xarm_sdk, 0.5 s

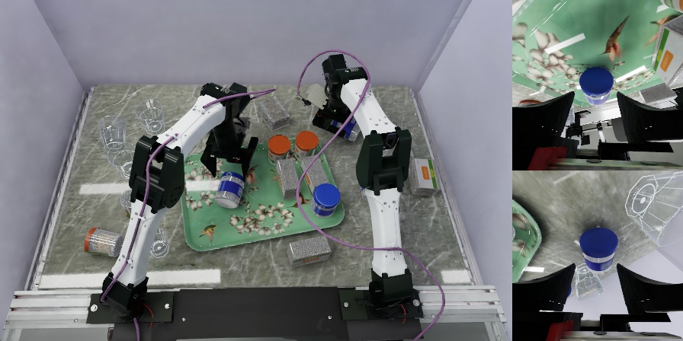R 521 -284 70, 28 -16 -95, 81 -48 32, 86. L 343 71 75, -13 -14 -98, -25 -95 17, 86. Camera -180 23 962, 51 -2 -86, -2 -100 2
right.set_servo_cartesian([521.4, -284.0, 70.3, 161.2, 0.0, 59.3])
right.set_gripper_position(844)
left.set_servo_cartesian([343.5, 71.1, 75.2, 170.1, 5.2, -15.6])
left.set_gripper_position(845)

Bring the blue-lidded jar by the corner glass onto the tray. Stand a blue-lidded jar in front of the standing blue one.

right.set_servo_cartesian([533.6, -288.5, 41.9, 161.0, -0.2, 59.9])
right.set_gripper_position(850)
left.set_servo_cartesian([346.4, 60.7, 49.5, 169.9, 3.3, -15.4])
left.set_gripper_position(850)
